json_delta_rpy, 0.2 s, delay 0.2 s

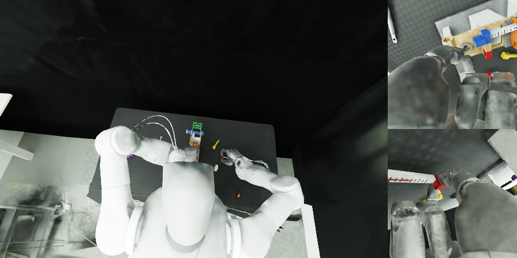R 443 -187 22, 5 50 -87, -100 9 -1, 7, tips -38 -89 191, -35 -101 190, -21 -77 97, -3 -80 91, 17 -87 79. L 376 24 145, 26 11 -96, 45 -89 2, 3, tips -39 94 187, -38 102 188, -20 80 100, 0 82 92, 19 85 84. Camera 52 -12 1242, 43 2 -90, 10 -99 2

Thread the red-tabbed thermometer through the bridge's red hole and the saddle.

{"right": {"position": {"x": 0.8, "y": -0.2, "z": -2.6}, "grip": 0.00}, "left": {"grip": 0.04}}
